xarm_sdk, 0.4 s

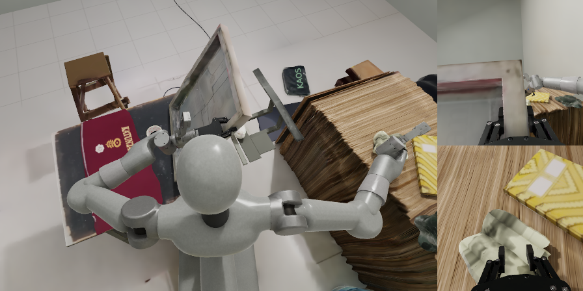R 340 -880 168, 36 -70 -62, -89 -45 -1, 31. L 327 -80 439, 12 -96 23, -99 -13 -2, 31. Camera -192 3 1244, 48 -3 -88, -7 -100 0
right.set_servo_cartesian([339.6, -879.9, 167.9, -178.8, -51.6, -64.4])
right.set_gripper_position(370)
left.set_servo_cartesian([326.9, -80.3, 438.9, -3.9, -76.6, 101.4])
left.set_gripper_position(374)

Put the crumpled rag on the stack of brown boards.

right.set_servo_cartesian([376.9, -857.5, 206.0, -179.3, -52.1, -63.6])
right.set_gripper_position(377)
left.set_servo_cartesian([326.9, -80.3, 439.0, -3.8, -76.6, 101.3])
left.set_gripper_position(0)
